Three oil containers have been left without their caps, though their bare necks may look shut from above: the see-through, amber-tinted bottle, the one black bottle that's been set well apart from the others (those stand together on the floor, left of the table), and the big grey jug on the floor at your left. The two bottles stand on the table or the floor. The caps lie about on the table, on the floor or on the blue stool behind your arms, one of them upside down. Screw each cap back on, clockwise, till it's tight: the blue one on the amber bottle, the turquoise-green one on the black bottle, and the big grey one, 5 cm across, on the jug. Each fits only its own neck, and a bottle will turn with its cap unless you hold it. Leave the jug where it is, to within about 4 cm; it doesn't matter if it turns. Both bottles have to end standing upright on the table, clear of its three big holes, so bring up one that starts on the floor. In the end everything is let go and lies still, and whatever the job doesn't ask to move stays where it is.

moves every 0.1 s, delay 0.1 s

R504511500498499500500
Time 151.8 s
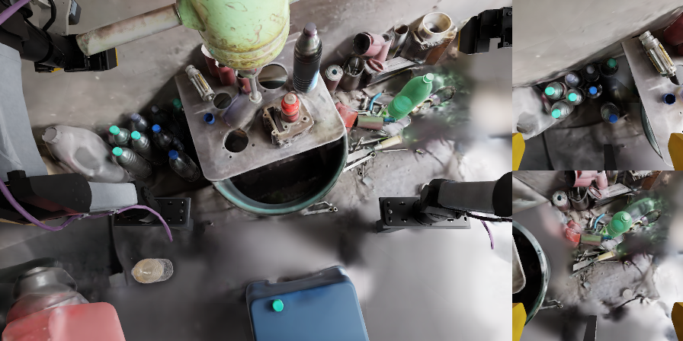C573 R598629348498588547600502501093 L399630351500589546600501499093

R507523500495498501500
R510535501493496501500
R512539502494495501500
R511538505495494502500
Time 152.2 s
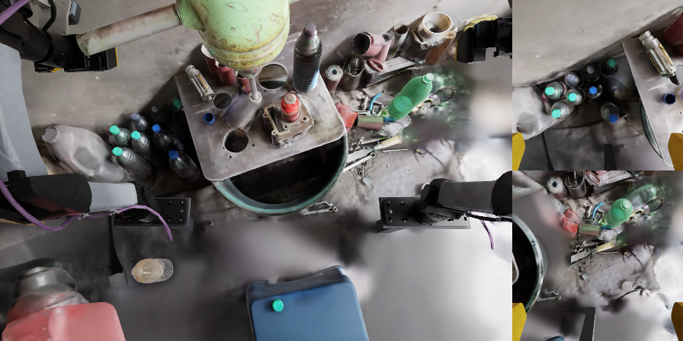C573 R601637347498592540600502501093 L399630351500589546600501499093

R511539506496493503495 L503503500499500500495
R510539506497492503495 L505507501498500500495
R510541505497492503500 L507510501497500500500
R506530506499493503500 L506509501
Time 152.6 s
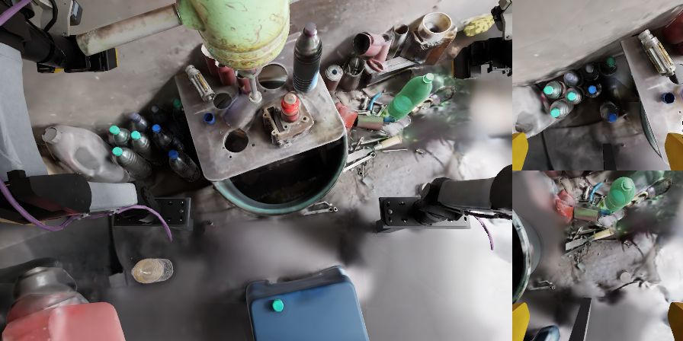C573 R604649346496595532600503504089 L399630351500589545600500499089

R506529506499493503500 L506510502498500500500
R507532505499493503500 L507512503498499500500
R508540502497493504500 L509513504497499500500
R506532502498494504500 L507510504
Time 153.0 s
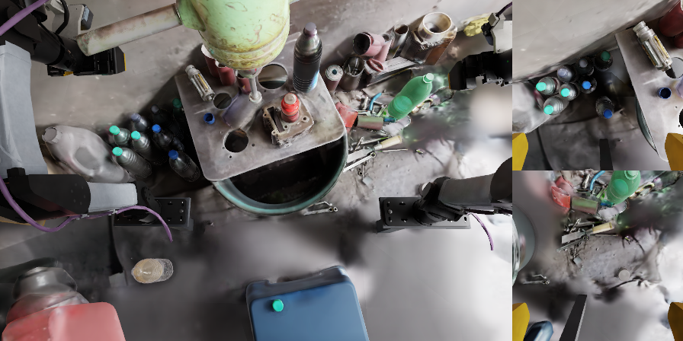C573 R608662346493596526599505509089 L402635350502591541600498498089

R506532502499493504500 L507511505498499501492
R506533502499493503500 L508515504497499501492
R507541500498492504500 L511518504496499501495
R505533500498493504500 L508515504496499501500
